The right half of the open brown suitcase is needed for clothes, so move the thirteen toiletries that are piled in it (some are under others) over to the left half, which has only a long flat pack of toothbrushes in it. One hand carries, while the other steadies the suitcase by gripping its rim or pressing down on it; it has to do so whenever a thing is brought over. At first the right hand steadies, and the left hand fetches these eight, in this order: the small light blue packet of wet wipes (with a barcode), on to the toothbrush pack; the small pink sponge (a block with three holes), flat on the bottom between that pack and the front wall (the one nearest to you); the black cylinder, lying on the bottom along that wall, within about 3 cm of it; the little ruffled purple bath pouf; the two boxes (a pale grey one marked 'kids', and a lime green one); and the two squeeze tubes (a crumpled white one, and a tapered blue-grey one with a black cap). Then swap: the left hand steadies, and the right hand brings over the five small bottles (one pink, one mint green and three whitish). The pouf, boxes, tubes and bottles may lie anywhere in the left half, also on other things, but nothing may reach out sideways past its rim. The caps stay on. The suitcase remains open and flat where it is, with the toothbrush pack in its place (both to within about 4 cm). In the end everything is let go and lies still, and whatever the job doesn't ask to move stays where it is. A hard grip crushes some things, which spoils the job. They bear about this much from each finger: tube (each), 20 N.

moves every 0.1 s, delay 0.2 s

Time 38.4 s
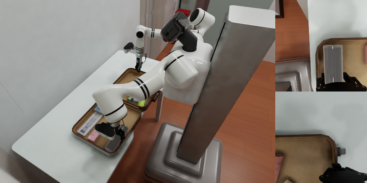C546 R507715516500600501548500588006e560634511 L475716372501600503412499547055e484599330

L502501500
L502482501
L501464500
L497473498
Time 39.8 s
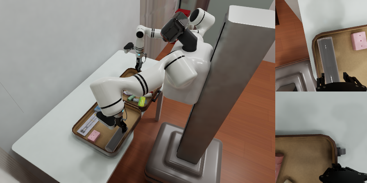C546 R507715516500600501548500588006e560634511 L478704379497600503422496563054e482593332

L513497536501514503500
L514497536501515504500
L514498537502516504500
L514498537502516503500
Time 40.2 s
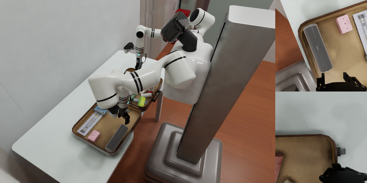C546 R507715516500600501548500588006e560634511 L483703393493600505435492575054e477597342

L514498537501516503500
L514497537501516504500
L514497537501516504500
L514498536501516503500e501512534
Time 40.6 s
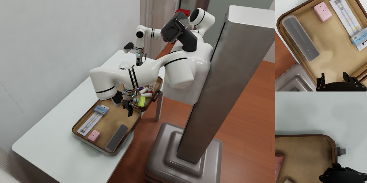C546 R507715516500600501548500588006e560634511 L488702407489599508453488588054e474601356

L513498536501516503500e503512533
L514498536501515504500
L515497536501515504500
L515497536501516504500
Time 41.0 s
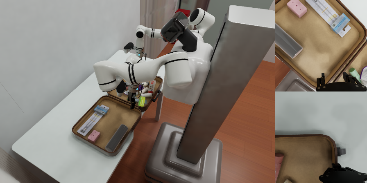C546 R507715516500600501548500588006e560634511 L493701421486598512475485596054e475605369

L514498535501516503500
L514498535501516503500
L514498536501515503500
L515497536501515504500
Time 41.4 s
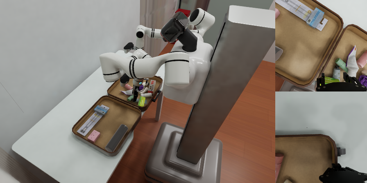C546 R507715516500600501548500588006e560634511 L498699435484597516498483599054e477605383

L516497536501515504500
L516497536501515503500
L515498533501514502500
L512498527501511502500
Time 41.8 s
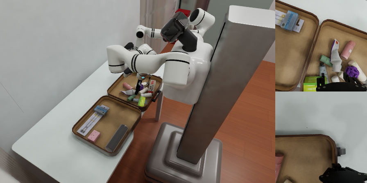C546 R507715516500600501548500588006e560634511 L503698449482596521520483596054e482604395

L510498522501509502500
L507499513501505501500
L506500510500504501500
L505500511500505501500
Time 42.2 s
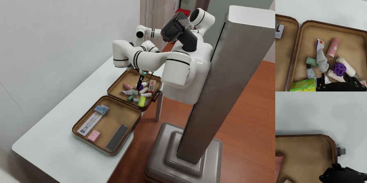C546 R507715516500600501548500588006e560634511 L507697459483595525535483592054e486603402

L506499512501505500500
L505499509501503500500
L504499508500502501500
L504500508500503501500
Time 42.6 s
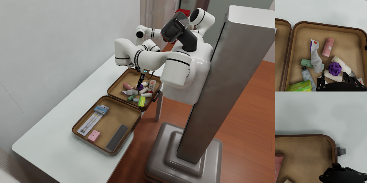C546 R507715516500600501548500588006e560634511 L508697463483595526541483590054e487602404

L504500508500503500500
L504500508500503500500
L503500505
L502500502
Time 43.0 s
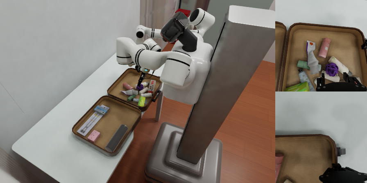C546 R507715516500600501548500588006e560634511 L509697465483595527545483588054e489602406

hold
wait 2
L500511503
L499523504
L499528504
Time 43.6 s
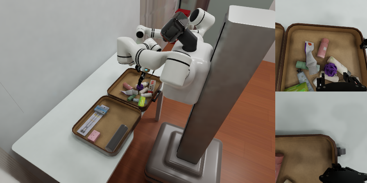C546 R507715516500600501548500588006e560634511 L509697466483595527546483587054e489602407

L500527505
L499526506
L499525506
L499517504
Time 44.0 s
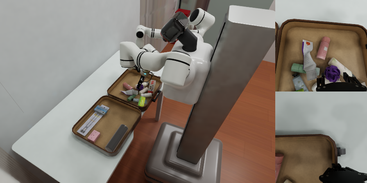C546 R507715516500600501548500588006e560634511 L508708469483595527546483587054e492608408

L501511502
L500506501501500500478
L500503500501500500478
L501501499500500500485
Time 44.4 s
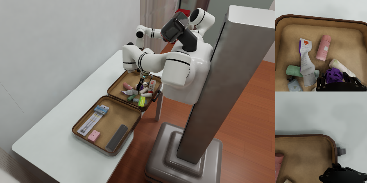C546 R507715516500600501548500588006e560634511 L507714471483595527546483587052e495612408

L501500499500500500485
L501500499500500500485
L500491499
L499483500
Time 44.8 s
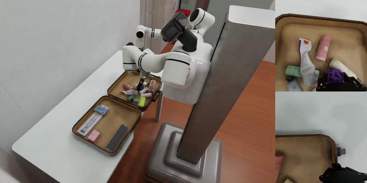C546 R507715516500600501548500588006e560634511 L508714471483595528546482587048e494612408

L498471501
L498465500
L496477501
L496492501
